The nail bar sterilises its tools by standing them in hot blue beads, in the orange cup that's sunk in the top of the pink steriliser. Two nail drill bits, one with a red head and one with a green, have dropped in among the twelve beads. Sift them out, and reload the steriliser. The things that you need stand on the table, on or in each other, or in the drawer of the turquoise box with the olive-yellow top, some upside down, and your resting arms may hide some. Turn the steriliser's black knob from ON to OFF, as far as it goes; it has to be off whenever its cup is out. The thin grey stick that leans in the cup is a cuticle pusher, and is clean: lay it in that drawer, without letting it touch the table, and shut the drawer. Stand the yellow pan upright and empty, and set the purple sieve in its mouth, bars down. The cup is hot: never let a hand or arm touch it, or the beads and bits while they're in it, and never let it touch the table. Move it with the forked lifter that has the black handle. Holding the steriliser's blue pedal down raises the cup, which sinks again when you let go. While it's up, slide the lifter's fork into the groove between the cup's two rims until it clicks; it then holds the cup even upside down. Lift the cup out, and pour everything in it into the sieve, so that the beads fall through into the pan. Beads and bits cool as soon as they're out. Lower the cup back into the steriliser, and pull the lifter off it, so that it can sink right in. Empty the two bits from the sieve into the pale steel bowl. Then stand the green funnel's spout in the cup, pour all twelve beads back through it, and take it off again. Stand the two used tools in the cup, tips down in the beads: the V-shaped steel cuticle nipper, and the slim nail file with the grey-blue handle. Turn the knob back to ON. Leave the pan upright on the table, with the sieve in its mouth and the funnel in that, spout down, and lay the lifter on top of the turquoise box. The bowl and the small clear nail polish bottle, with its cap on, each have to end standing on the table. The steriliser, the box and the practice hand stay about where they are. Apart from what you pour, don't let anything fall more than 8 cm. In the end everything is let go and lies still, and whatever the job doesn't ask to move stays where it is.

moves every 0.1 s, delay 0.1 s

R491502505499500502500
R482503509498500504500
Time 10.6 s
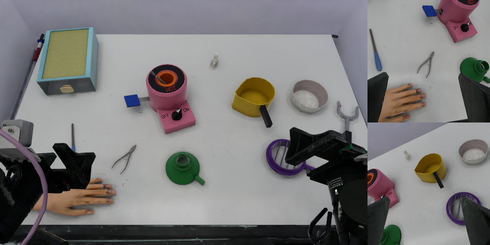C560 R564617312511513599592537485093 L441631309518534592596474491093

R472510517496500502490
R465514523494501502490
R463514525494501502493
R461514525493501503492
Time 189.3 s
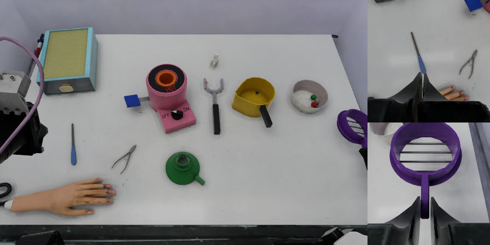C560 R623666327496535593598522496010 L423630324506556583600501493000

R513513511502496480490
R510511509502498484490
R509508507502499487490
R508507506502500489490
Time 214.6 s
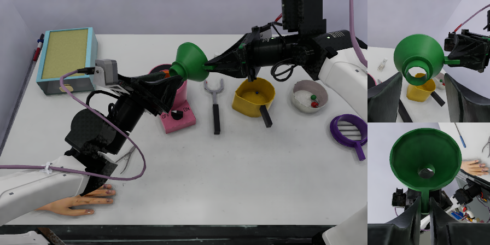C560 R513613353414543529529586458009 L491612347549470582564449442054

L488507496495500503500
L492513500495500503500
L493514501495499503500
L494512501495499503500
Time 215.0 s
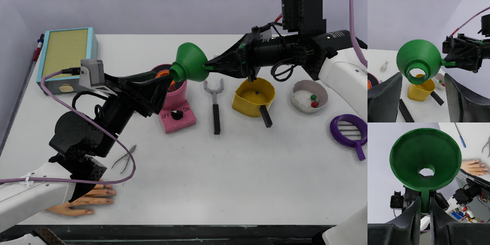C560 R513613353414543528529586457009 L487609345549469581564450442054

L492510500495499502500
L491506499496499501500
L490507499496499501500
L493510501496500502500
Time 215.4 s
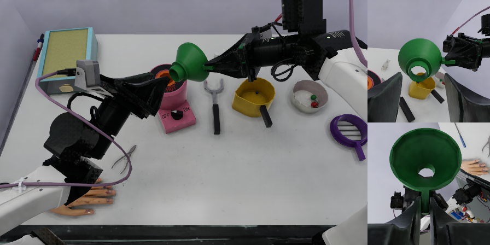C560 R513613353414543528529586457009 L485608343549470582565450443054

L496511503496500502500
L498512504496500502500
L499512504496499502500
L499512504496499501500
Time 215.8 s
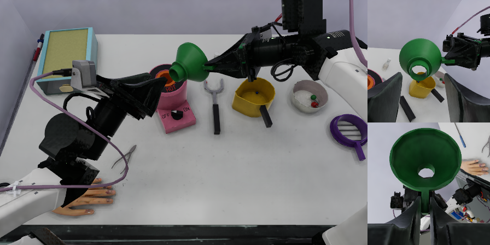C560 R513613353414543528529586457009 L484608343550470582564450442054

L499511504496499501500
L499510504496499501500
L499508504497499501500
L499506504
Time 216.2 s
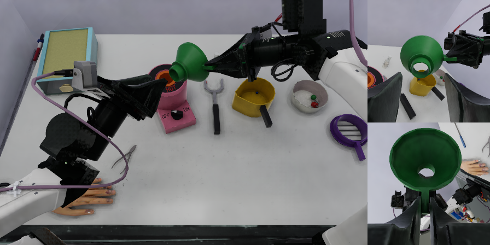C560 R513613353414543528529586458009 L484610343550472582565449443054

L499504503
L500503502
hold
hold
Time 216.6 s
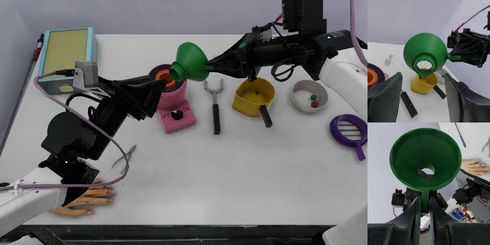C560 R513613353414543529529586458009 L484611344550474583565449445054

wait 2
R499502503504500498491 L496513499496499506500
R498504506508500495491 L493527499491498513500
R494506509514499491491 L480531494489496519500
R490507511520498488491 L469527488489495523500
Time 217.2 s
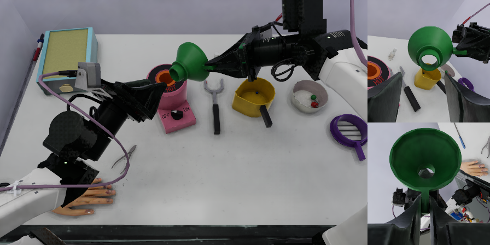C560 R513613353415544529530586459009 L483615344550481585569449448054

R488504512524497486491 L460521483491495524500
R488500515527497485491 L459521481490495526500
R493496516523499488491 L473522485491498521500
R494496517523499488491 L473523485489498521500
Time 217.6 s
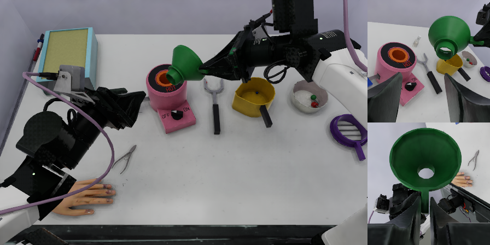C560 R510615353419548534541587474009 L470619340545496589581459458054

R493496518524499487491 L470517485490498521500
R494495516521499489491 L475507488493499517500
R492492516523498488491 L472498486495499517500
R492493518524498487491 L471500484493499518500
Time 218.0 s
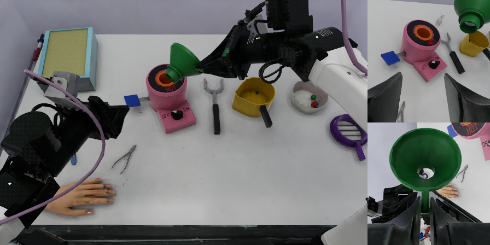C560 R509616355424550540550586489009 L461626336539514591589469466054

R491491519527498485491 L463503482490497520500
R490491519529498484491 L459503480489497520500
R491493520529498483491 L459505479488497519500
R491492522530498483491 L459508479486497519500
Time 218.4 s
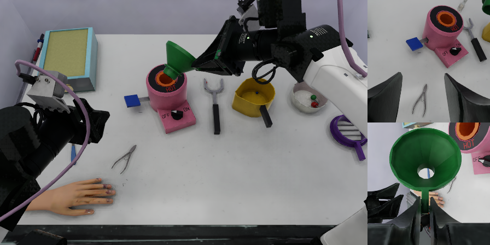C560 R506615356429552547561579506009 L449627333529528591595481475054

R491488523530498483491 L461507480486497517500
R490485524530498484491 L461502482487496515500
R489484524530499484491 L461501484487496513500
R490486525530499484491 L461501484487495511500
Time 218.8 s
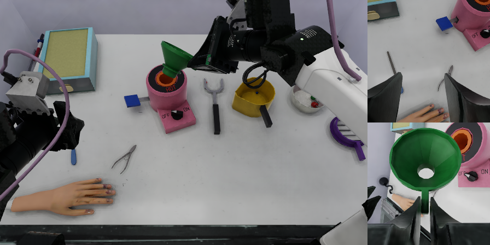C560 R504615358434552554572565524009 L434629328515544589599493487054

R491487526530500483491 L469502486488497509500
R491486528531500482491 L478501488490499507500
R491484528530501483491 L491497492495502504500
R490483528530501484491 L498492496499504503500
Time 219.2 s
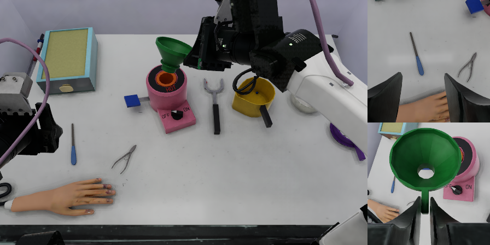C560 R502614360440550563579546539009 L423632324504557582600499496054

R488486529529502485491 L502489498502504502500
R487490529528503486491 L503488500503504501500
R487508528524503487491 L503487501503504501500
R488527525520503488491 L503486501503504501500
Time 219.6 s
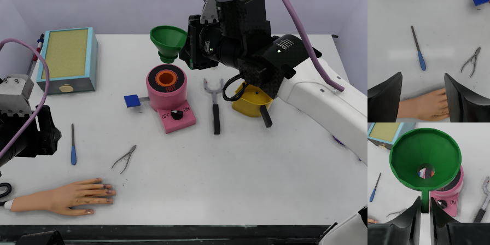C560 R499611363445542572583525549009 L422634323504560580600500495054

R492533522515503490491 L503487501503503501500
R493536520512503492491 L502492501
R492530520512503494491 L501498500
R491526518512503496491
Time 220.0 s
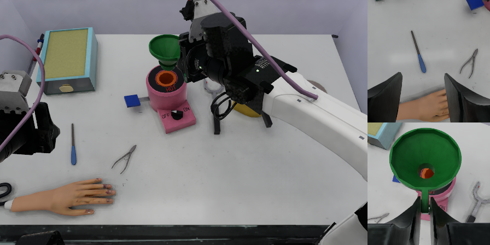C560 R498623364449542575585512551009 L423631324505558582600501493054

R491524517511503497491
R491520516510502498491
R493511515509503499491
R494508514508503499491
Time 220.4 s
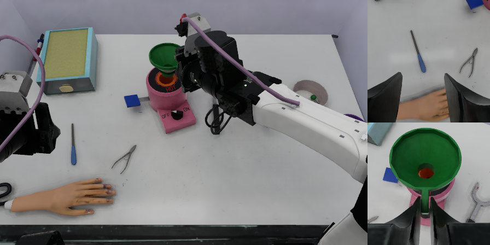C560 R497631365450541577585507552009 L423631324506558581600501492054

R494508513508503499491
R494511512507502498491
R494514511506502498491
R494514511505502498491
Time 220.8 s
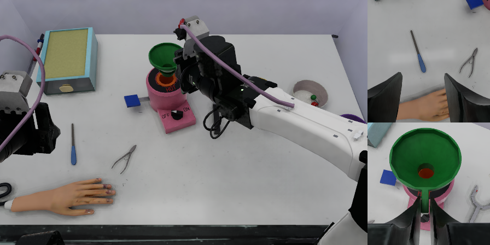C560 R496633367451538578586504552009 L423631324506558581600501492054

R494513510505502498491
R495512510506502498491
R495510510505503499491
R496508510505503499491
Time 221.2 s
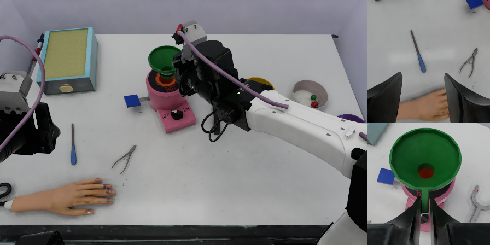C560 R496635367451538578585503552009 L423631324506558581600501492054

R496504510505503499491
R496503509505502499491
R496504509504502499491
R496504508504502499491
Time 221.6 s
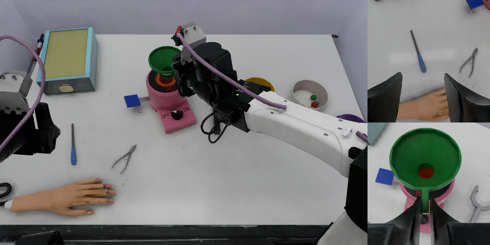C560 R496636367452538579586502552009 L423631324506558581600501492054

R497504507503502500491
R498501505503502500491
R499497503
R500497502
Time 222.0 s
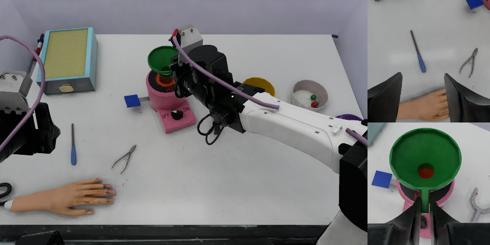C560 R495638369453536581586500550009 L423631324506558581600501492054

hold
hold
R501502499
R501502499
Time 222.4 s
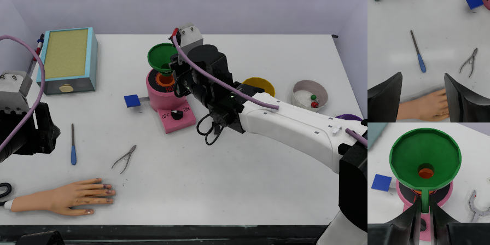C560 R495637369454534582587500550009 L423631324506558581600501492054

R500502499
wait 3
R500504499
R499507499
R499508499
R498509499
R497507499
R497505499
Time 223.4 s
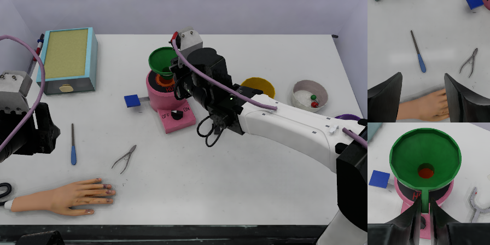C560 R495640369454536581587499550009 L423631324506558581600501492054

R497501500
R497499501
R498498501
R498498501
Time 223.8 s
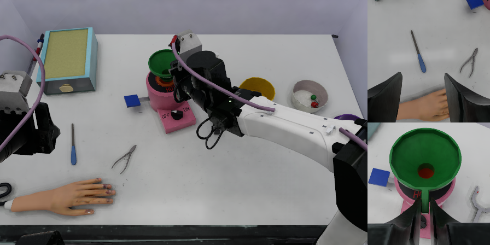C560 R495641369454536581587499550009 L423631324506558581600501492054

R498498501
R498499501
R499499500
hold
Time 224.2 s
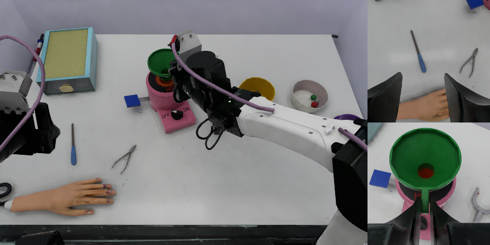C560 R494641369453535581587499550009 L423631324506558581600501492054

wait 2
R501501500
R500502500
R500506500
R500509500
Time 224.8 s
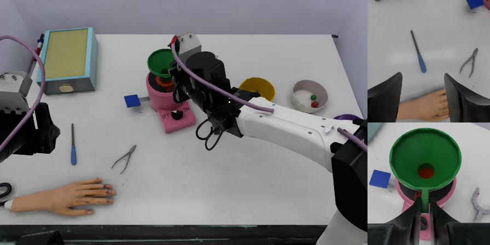C560 R494641369453535581587499550009 L423631324506558581600501492054

R500508500
R500509501
R499508501
R499508501
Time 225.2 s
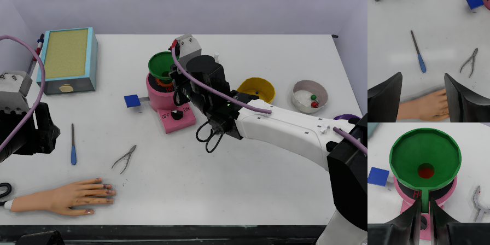C560 R494644369454535581587499550009 L423631324506558581600501492054

R499507501
R499506501
R499504501
R499503500
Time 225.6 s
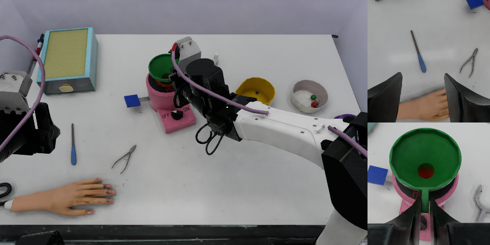C560 R494646369454535581587499550009 L423631324506558581600501492054

R499502500
hold
hold
hold
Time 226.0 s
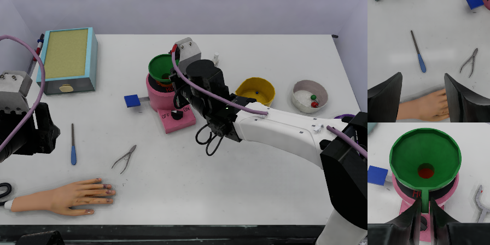C560 R494646369453535581587499550009 L423631324506558581600501492054

R500501500500499501518
R500502500500499501518
R500501500500499500516
R500502500
R500503499
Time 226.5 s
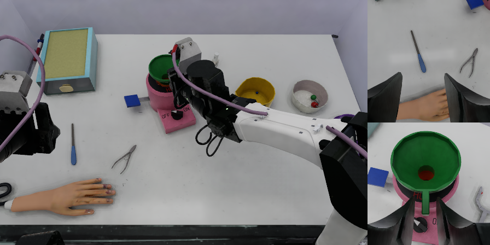C560 R494646369453534582587500550026 L423631324506558581600501492054

R500503499
R500503500
R503497495
R506490490498500499500
R515480483
R524470476
R535472477498501499500
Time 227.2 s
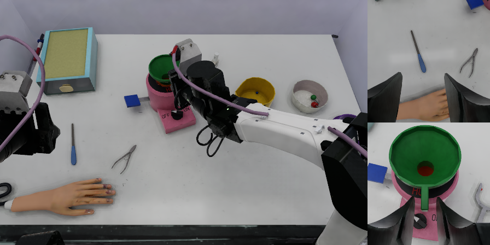C560 R496647367454536581587499550026 L423631324506558581600501492054

R542481484498502499500
R548500490496503498500
R539511495495503496500
R538513494495503496506
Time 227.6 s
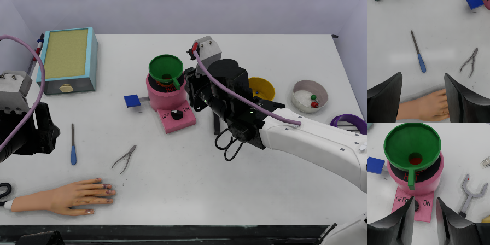C560 R506642363455537581588500548026 L423631324506558581600501492054

R536507492497503497506
R544506491497504497500
R538500495499504498500
R538499496499504498500
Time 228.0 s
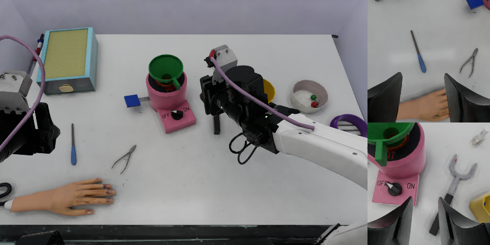C560 R517648361460543581590500544031 L423631324506558581600501492054

R538503494498504498500
R545507492497505498500
R537504494498504498500
R536503494498504498506
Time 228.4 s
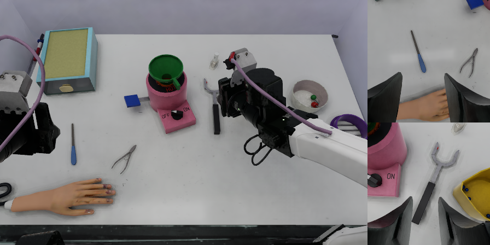C560 R529650360466546582592500538031 L423631324506558581600501492054

R536504494498505498506
R544507493497507498500
R537505494497506498500
R535504494497505499500
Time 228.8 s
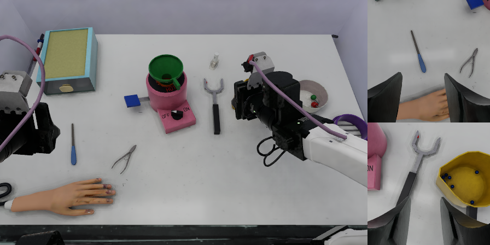C560 R540653360472548583595500532036 L423631324506558581600501492054

R531505493497504499500
R533507492497505499500
R532506493497505498500
R525503493498504499500
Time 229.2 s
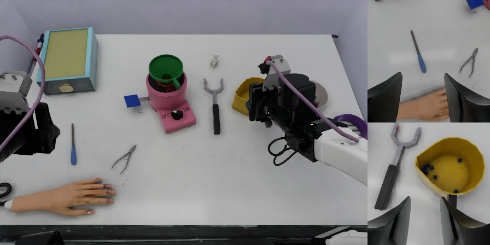C560 R550656359478551583597501525036 L423631324506558581600501492054

R516500494
R514500494
R512500495499501499500
R514500495
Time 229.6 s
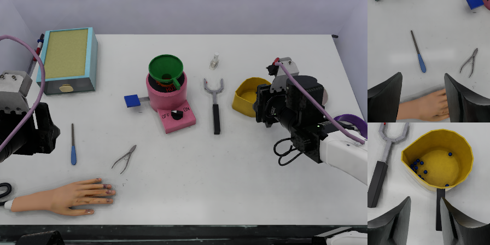C560 R555657358481552583598501522036 L423631324506558581600501492054

R514499495499502499500
R513499495
R513500494499502499500
R512500494
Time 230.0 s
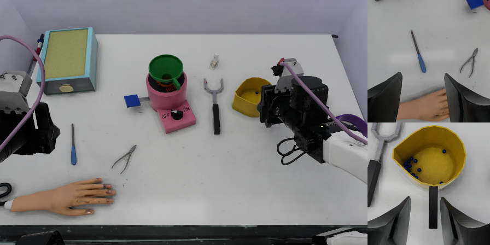C560 R558658358483553583598501520036 L423631324506558581600501492054

R509499494
R506497495
R504497496
R504497496
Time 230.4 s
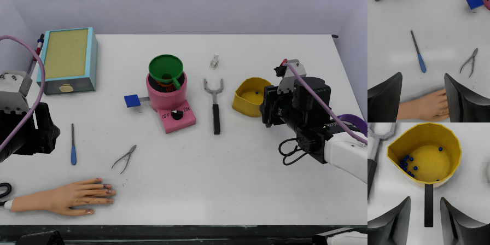C560 R559658358484553583598501519036 L423631324506558581600501492054

R504497496
R504497496
R503499497
R501501498
R500503499
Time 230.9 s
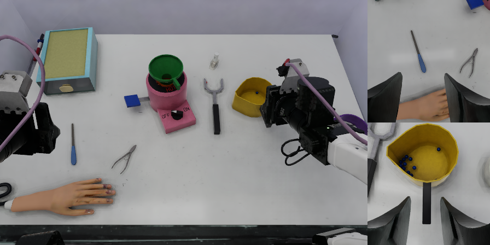C560 R560657357484553583598500519036 L423631324506558582600501492054

R500502499
hold
hold
hold
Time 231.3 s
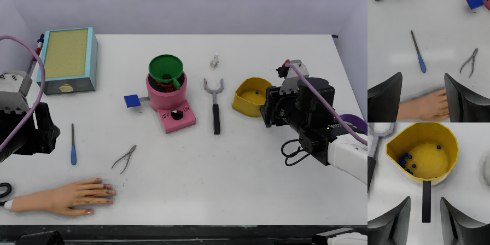C560 R561658357484553583598500519036 L423631324506558582600501492054

hold
R500511500
R500519500
R500522501
R499519505
R498512508504501501500
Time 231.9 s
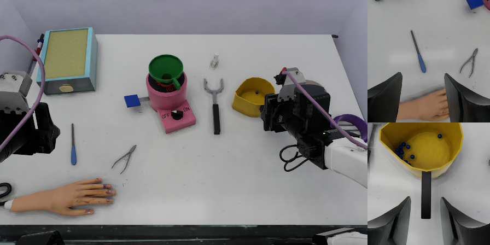C560 R561664354484557581598500519036 L423631324506558582600501492054

R498507509505501501500
R498505509505501501500
R498504509504501501500
R498504508504501501500
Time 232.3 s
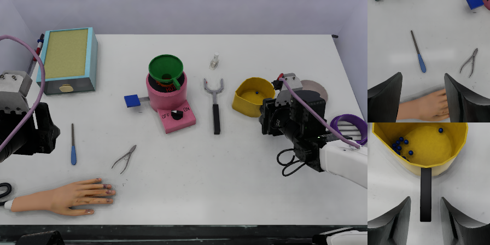C560 R561669355484556581598500519036 L423631324506558582600501492054

R498505508504501501500
R498506507503500501500
R498504507503500501500
R498500507503501501500
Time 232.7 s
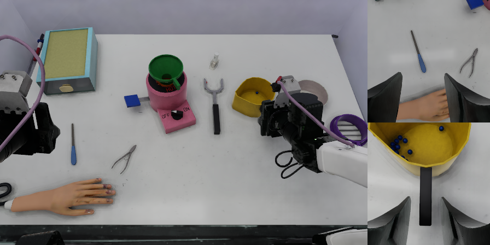C560 R561671355484556581598500519036 L423631324506558582600501492054

R498498506503501501500
R499498506503501500500
R498498505
R498498505
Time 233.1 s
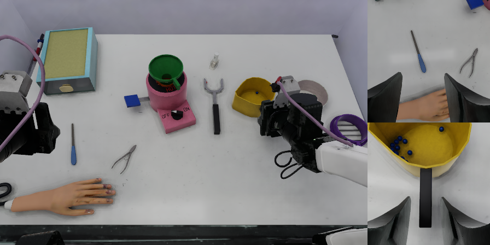C560 R561671355484555582598500519036 L423631324506558582600501492054

R499499504
R500499503
R500499502
hold
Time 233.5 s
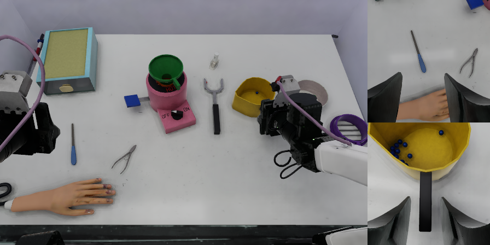C560 R561671356484554583598500519036 L423631324506558582600501492054

hold
hold
hold
hold
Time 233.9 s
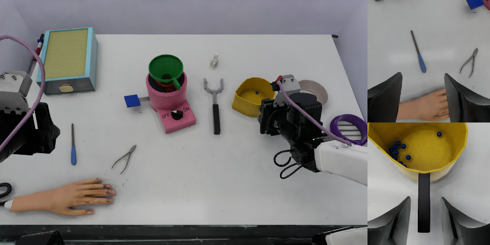C560 R561671357485553583598500518036 L423631324506558582600501492055

hold
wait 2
R500500500500500500463
R500500500500500500463
R500500500500500500477
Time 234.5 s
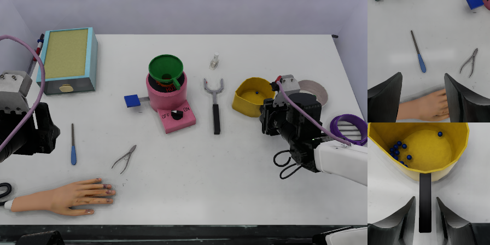C560 R561671357485553583598500518018 L423631324506558582600501492054

R500501500500500500486
R500500500500499500486
R500500500500499500486
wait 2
R500496499
R500492499
R500484499
R500475499
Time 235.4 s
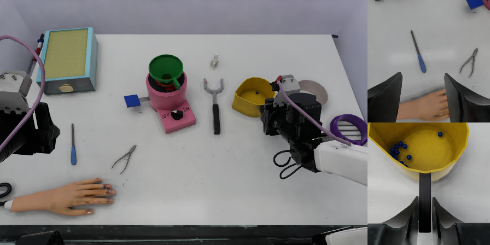C560 R561671357485553583598500518014 L423631324506558582600501492054

R501476500
R500478502
R499480506503500501490
R499481507504500501490
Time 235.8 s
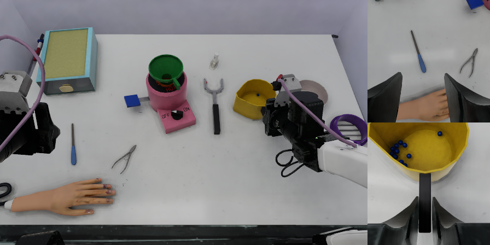C560 R561670355485557581598500518014 L423631324506558582600501492054

R499481507504500501490
R499481507504500501490
R499481507504500501490
R499483507505500501490
